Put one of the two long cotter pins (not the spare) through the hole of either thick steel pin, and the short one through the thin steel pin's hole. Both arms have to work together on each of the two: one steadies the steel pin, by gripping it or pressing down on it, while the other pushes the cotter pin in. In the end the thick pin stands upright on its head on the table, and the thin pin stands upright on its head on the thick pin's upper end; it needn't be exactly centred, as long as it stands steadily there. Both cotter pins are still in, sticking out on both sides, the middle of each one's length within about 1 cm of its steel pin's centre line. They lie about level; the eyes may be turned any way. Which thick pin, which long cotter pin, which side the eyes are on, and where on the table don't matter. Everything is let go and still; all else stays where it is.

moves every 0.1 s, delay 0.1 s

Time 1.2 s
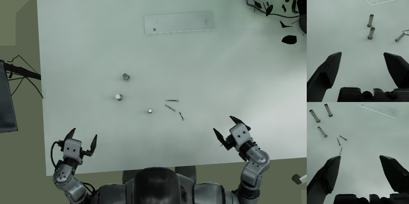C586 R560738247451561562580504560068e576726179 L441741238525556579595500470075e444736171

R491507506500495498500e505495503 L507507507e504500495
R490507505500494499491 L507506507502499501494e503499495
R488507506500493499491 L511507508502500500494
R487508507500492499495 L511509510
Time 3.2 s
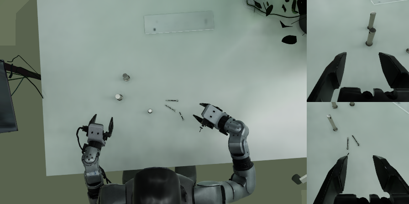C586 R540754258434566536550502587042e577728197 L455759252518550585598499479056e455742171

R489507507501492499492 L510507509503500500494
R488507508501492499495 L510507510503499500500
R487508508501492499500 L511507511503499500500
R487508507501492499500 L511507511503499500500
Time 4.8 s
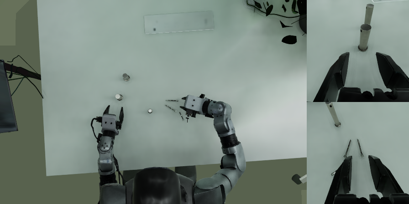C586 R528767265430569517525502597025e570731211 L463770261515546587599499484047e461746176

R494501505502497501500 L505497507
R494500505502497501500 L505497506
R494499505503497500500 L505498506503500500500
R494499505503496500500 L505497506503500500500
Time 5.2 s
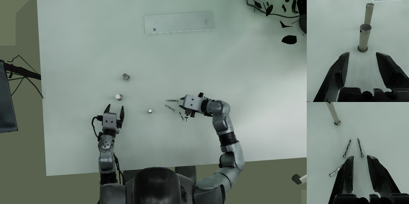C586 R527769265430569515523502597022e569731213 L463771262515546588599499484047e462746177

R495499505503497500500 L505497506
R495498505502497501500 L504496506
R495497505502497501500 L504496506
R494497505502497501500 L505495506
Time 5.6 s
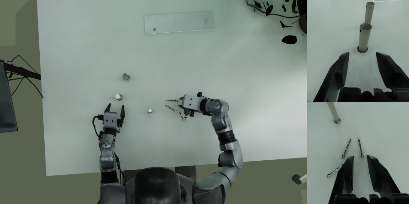C586 R527771266429570513520502598022e568731214 L464772263514546588599499484047e462746178

R494498505502497501500 L505496505
R494498505502498501500 L505496505
R495497505503498501500 L505496505503500500500
R495497505503497500500 L505495506503500500500
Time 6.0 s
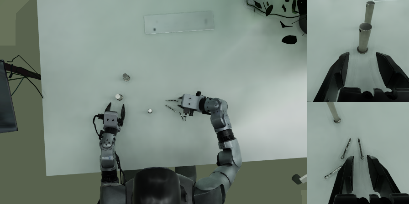C586 R526772266429570512519502598022e567731215 L464772264514545588599499485047e462746178

R495497505503497500500 L505495506
R494498505502497501500 L504496506
R494497505502498501500 L505496505
R495496505502498501500 L505495504
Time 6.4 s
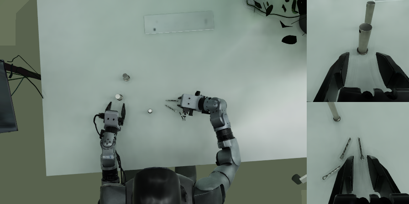C586 R525773266429570511517502598022e567731216 L464773264514545588599499485047e463747179

R496494505502498501500 L505494504
R496494505503498501500 L504494504
R495493504503499501500 L504494504
R495493504 L504494504
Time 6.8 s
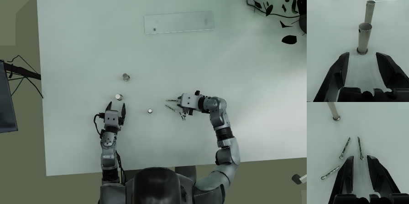C586 R525773266429570511516502599022e566731216 L464773265514545588599499485047e463747179

R496494503 L503495503
R499497502 L502496502
R499498502 L501496501
R499498502 L501497501
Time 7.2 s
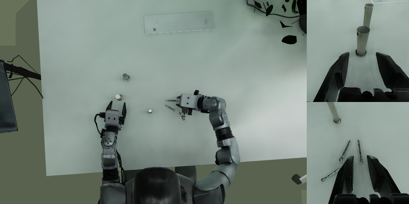C586 R525772267429570511515501599022e566731216 L465772265514544589599500484047e463747179

R500499501
R500500500
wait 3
R501505500 L500503505
R501509501 L500506510
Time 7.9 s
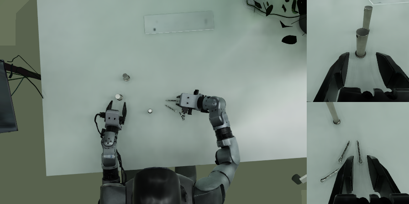C586 R524772267428569511516500599022e566731216 L465771267514543589599500484047e463747181

R502510501 L500508511
R502510501 L500510511
R502510501 L500510512
R501508500 L500508509
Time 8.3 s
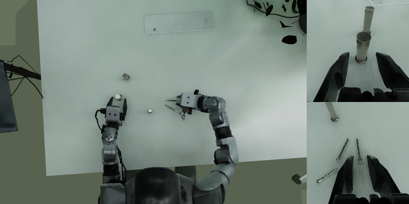C586 R525775267428569511516501599022e565732217 L466773271514543589599500484047e463748184

R501507500 L500507507
R500507500 L501506507
R500507500 L501505507
R500507499 L501505505
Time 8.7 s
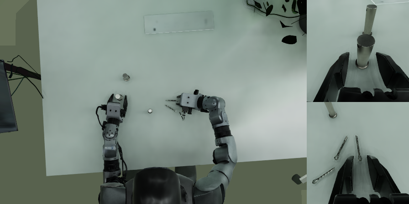C586 R525777268428569512516500599022e564732217 L466775273514543589599500484047e463748187

R500504499500499499478 L500503502500500500460
R500503499499499499478 L500502501500500500460
R501503498499499499490 L500501500500500499467
R501503498499499499495 L500501500500500499482
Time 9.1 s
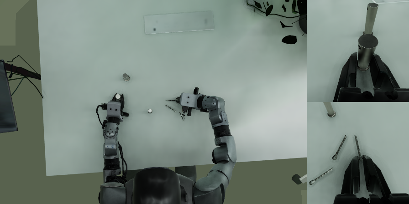C586 R525777268428568512516500599007e563732218 L466775274514543589599500485019e463748188

R501503498499499499495 L500501500500500499482
R501503498499500499495 L500501500500500500482
R500499498 L503497500500501500490
R500495498499499499495 L506492499500503500490
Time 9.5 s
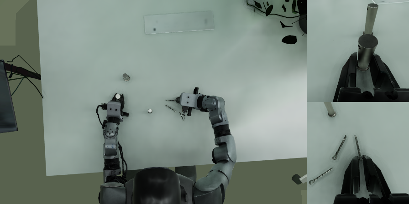C586 R525777268428568512516500599007e563732218 L466775274514543589599500485019e463748188

R499491498 L512492499500505500490
R498489501 L516491500501506500490
R496487502501498500495 L519492501502506500490
R496488503 L518493500502506500490
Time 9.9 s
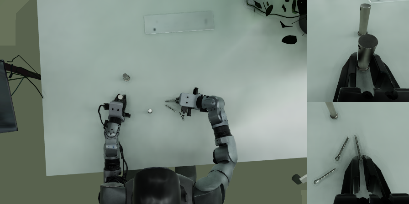C586 R524775267429570510514501599007e564732218 L470775273519545587598499480019e463748188

R493487504 L517493501502506500490
R488486505501498501495 L516494501502506500490
R486485505501497501495 L516495501502505500490
R484486505501497501495 L517494501502505501490
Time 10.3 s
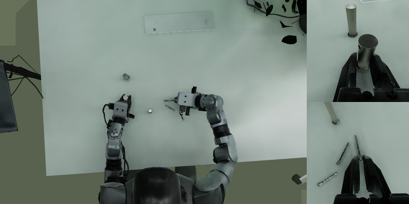C586 R521772268429570508512501599007e564731219 L475775272524545586596499473019e464748188

R488490503501498501495 L513494502502504501490
R488491504502497501495 L510493502503503500490
R486491505502497501495 L508494502503503500490
R483490505502497501495 L508494502503503500490
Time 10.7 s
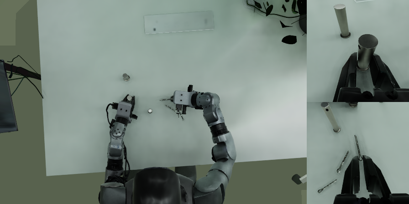C586 R517770269429570507510500600007e562731221 L478774272526545585596499471019e464748188

R484491505501497501495 L508496501502503500490
R484491505501497501495 L508496502502503500490
R486492504501497501495 L507496502
R488493504 L506496502
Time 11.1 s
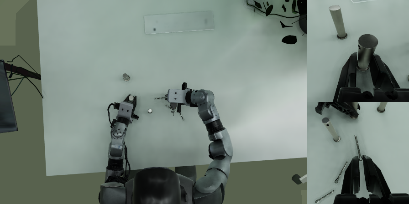C586 R511768270428569504507501600007e559730224 L480775272529545585595499468019e464748188

R488493504501498500495 L505497502
R487492504 L505497502
R488493504501498500495 L504498502502501500490
R489493504 L503497502
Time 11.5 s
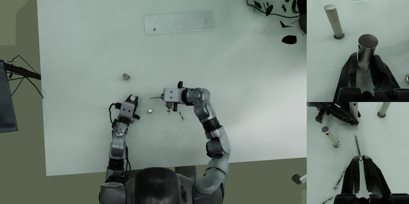C586 R508766271428570503505501600007e557730226 L481775272530545584594499467019e464748188

R490493504501498501495 L503497502
R491494503 L503497502502502500490
R491494503501498501495 L503497502
R492494503 L503497502
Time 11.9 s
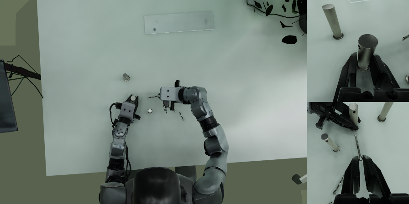C586 R505765271428570502504501600007e555729227 L482775272530544584594499467019e464748188

R493495503 L503497502
R493495502e500495505 L503498501
R493495502502498501495e500495505 L502498501
R493494502 L501499501
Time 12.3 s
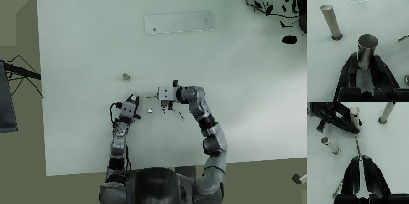C586 R504765271429570501503502600007e555729228 L482775272531544584594499466019e464748188

R492494502
R492494502
R492494502 L501499501
R493493503 L501500501
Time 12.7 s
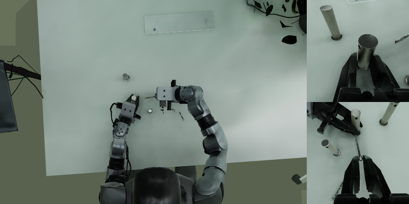C586 R503765271429570500502502600007e554728228 L482775272531544585594499466019e464748188

R492493503
R492493502501498501495
R493494502 L500501500
R494495502
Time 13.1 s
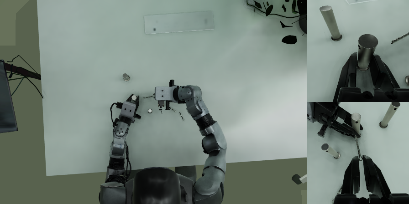C586 R501765271429570500501501600007e553728229 L482775272531543585594500466019e464748188

R493495502 L500501500500501500490
R493494503
R495495503
R497495503
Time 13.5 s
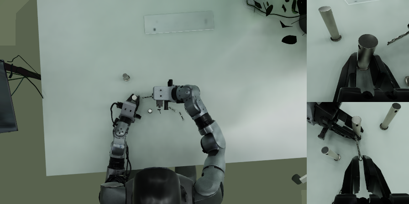C586 R500765271429570499501502600007e553727229 L483775273532543585594499465019e464748189

R497495502
R497495502
R497495502
R498495502
R498496502
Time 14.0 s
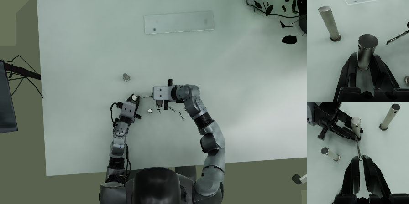C586 R499764272428570499500501600007e552727230 L483775273532543585594499465019e464748189

R499497501
hold
hold
hold
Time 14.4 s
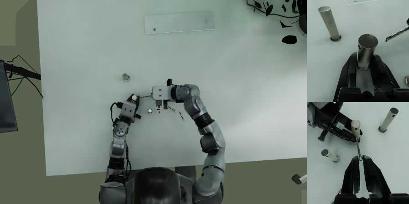C586 R499763272428569500500500600007e552727230 L483775273532543585594500465019e464748189

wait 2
R500500500500502500495
R498499500500505500495
R497499499500507500495
R497498499500507499495
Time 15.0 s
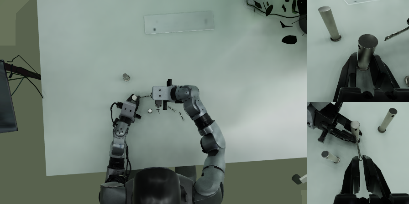C586 R498763272428569503504500600007e553728229 L483775273532543584594500465019e464748189

R498498499500505499495
R497499500
R497500500
R496501499
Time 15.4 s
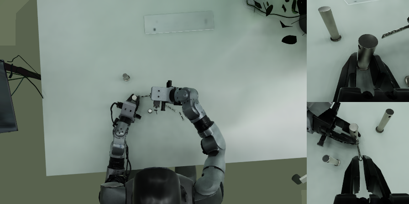C586 R498762272428570506508501600007e553729228 L483775273532543584594500465019e464748189

R496501499
R497500499
R498500499
R498500499
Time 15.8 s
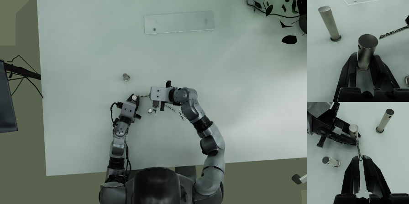C586 R497762271429570506509501600007e552729228 L483775273532543584594500465019e464748189

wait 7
R498500500
R496499500
R495499500
R497500500
R498500500
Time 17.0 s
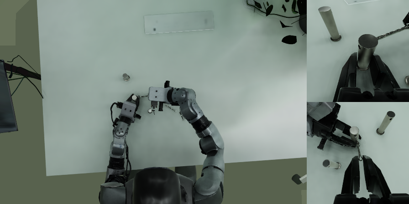C586 R496762271429570506509500600007e552729228 L483775273532543585594500465019e464748189

hold
R498501499
R498501499
R498501499
R499502499
R499502499
R498502499
R499502499
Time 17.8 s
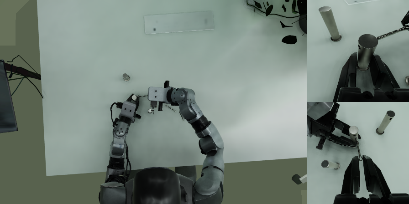C586 R495763272429570506509500600007e551729229 L483775273532543585594500465019e464748189

R499502499
R499502500
hold
R500501501
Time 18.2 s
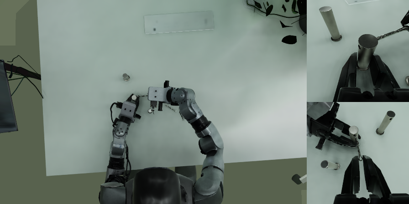C586 R495763272429570506509500600007e551729229 L482775273532543585594500465019e464748189

R500500500
R499499499
R499499498
R499499497
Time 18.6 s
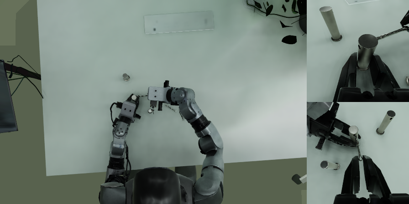C586 R495763272429570506509500600007e551729229 L482775273531543585594500465019e464748189

R499499496
R499499496
R498499498
R498499498
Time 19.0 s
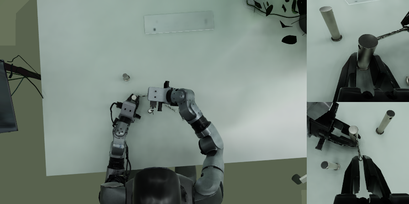C586 R495763271429570508510500599007e551729228 L482775273531543585594500465019e464748189

R497499499
R497499500
R497500500
R498500500
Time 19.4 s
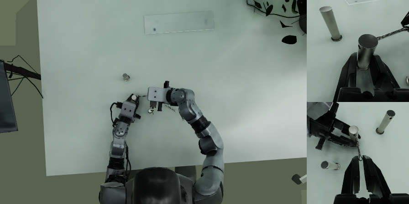C586 R495763272429570507510500600007e551729228 L482775273531543585594500465019e464748189

R498500500
R498499499
R498499499
R498499499
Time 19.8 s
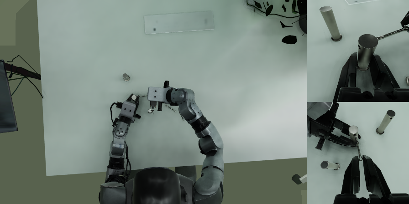C586 R495763272429570507510500600007e551729228 L482775273531543585594500465019e464748189

R498499499
R498499499
R498499499
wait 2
R501499500
R504498500
R506498500
R506498500
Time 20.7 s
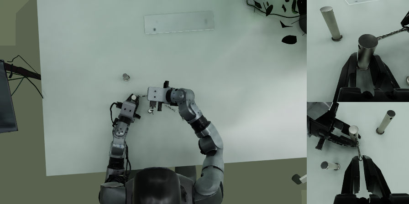C586 R495763271429570506509500600007e551729228 L483775273532543585594500465019e464748189

R504498502
R504498502 L497501501
R503499502 L497501501
R503499502 L497501500
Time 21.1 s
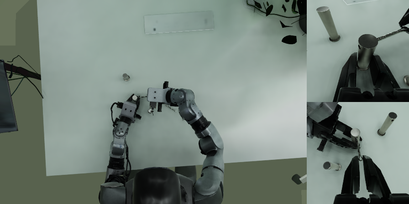C586 R495762271429570506508500600007e551729228 L483775272533543584593499464019e464748189

R503499502 L498501500
R503500502
R503500502
R503501502
R503502502
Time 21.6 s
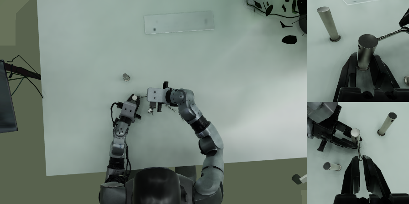C586 R495762271429570506509500600007e551729228 L483775273533543584593500464019e464748189

R503502502
R503502501
R503503501
R503503502
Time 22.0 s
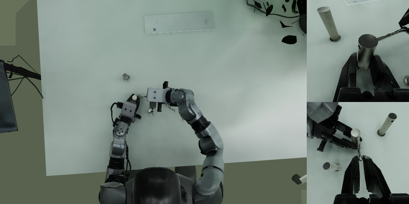C586 R494762271428569506508499600007e551729228 L483775273532543584593500464019e464748189

R503503502
R503502502
R502500502
R501499501
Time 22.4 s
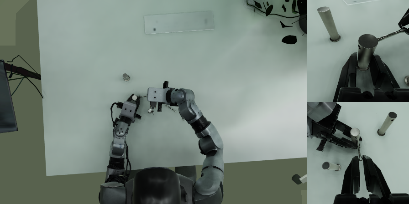C586 R495763271428569506508500600007e551729228 L483775273532543584593500464019e464748189

hold
R501499500
R501499499
R501499498
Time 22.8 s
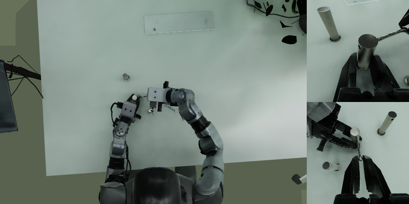C586 R495763271428570506509500600007e551729228 L483775273532543584593500464019e464748189

R500500498
hold
hold
R499500500
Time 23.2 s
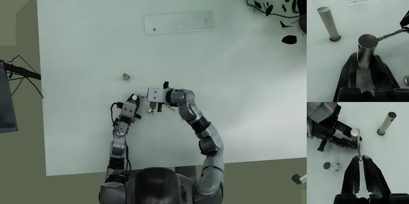C586 R495762271428570507509500600007e551729228 L483775273532543584593500464019e464748189

R498500501
R498501501
hold
hold
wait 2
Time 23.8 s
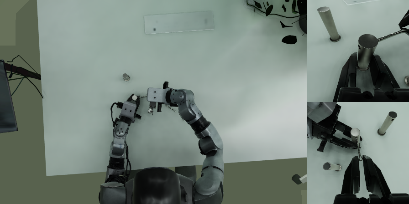C586 R494763271429570506509501600007e551729228 L483775273532543584593500464019e464748189

hold
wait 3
R497500499
R494500499
R493500499
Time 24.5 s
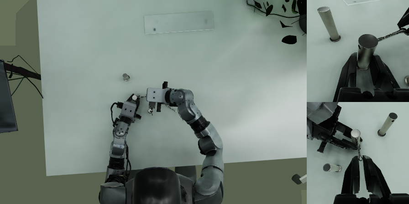C586 R493763271428570506509500600007e550729228 L483775273532543584593500464019e464748189

R494500499
R495501499
R495501499
R495501499
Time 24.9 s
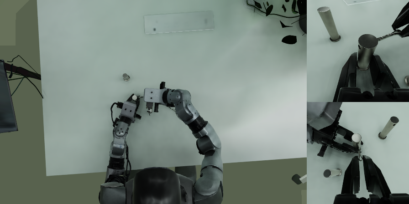C586 R491762270428569506509500600007e549729229 L483775273532543584593500464019e464748189

R496500499
R496501499
R496501500
R496501499
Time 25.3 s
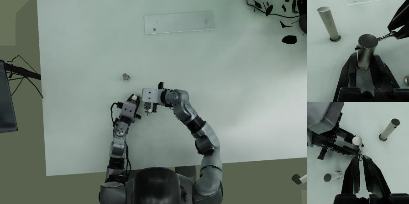C586 R489762270428569506509500600007e548729229 L483775273532543584593500464019e464748189

R497501499
R497500499
R497500499
R496500499
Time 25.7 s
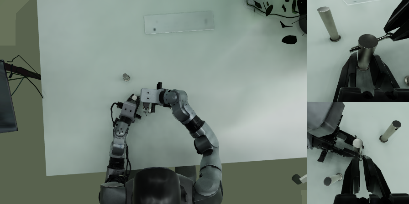C586 R488762270428570506509500600007e547729229 L483775273532543585593500464019e464748189

R496501499
R496501499
R496501500
R497501500
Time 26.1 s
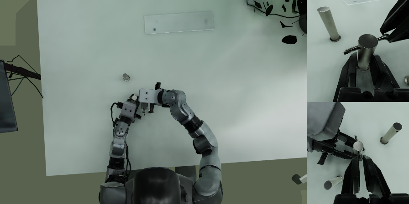C586 R487762270428569506509500600007e546729229 L483775273532543585593500464019e464748189

hold
hold
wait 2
R500500499500500500514
R500500499500500500512
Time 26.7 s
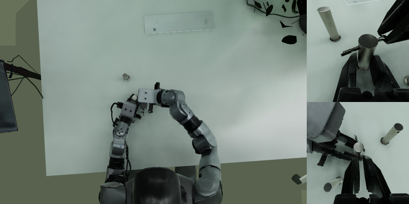C586 R486763270429570506509500600013e546729229 L483775273532543585593500464019e464748189

R500499499500500500509
hold
hold
hold
